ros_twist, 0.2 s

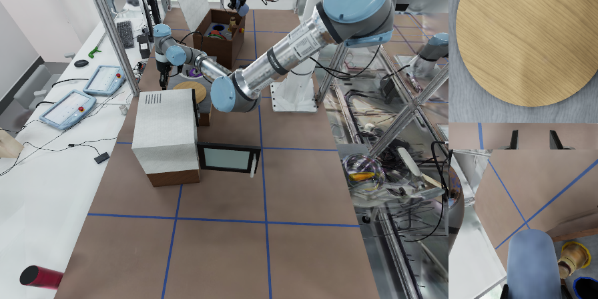R 355 -543 325, -19 -68 -71, 50 55 -67, 61. L 742 128 182, 17 0 -98, 1 100 0, 40. Camera 380 1125 1014, 2 -57 -82, -100 -4 0

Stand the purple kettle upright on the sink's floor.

right_twist: {linear: {x: 0.205, y: -0.116, z: -0.094}, angular: {x: 0.23, y: -1.16, z: -1.08}}
right_gripper: {position: 0.021}
left_twist: {linear: {x: 0.000, y: 0.000, z: 0.000}, angular: {x: 0.00, y: 0.00, z: 0.00}}
left_gripper: {position: 0.041}
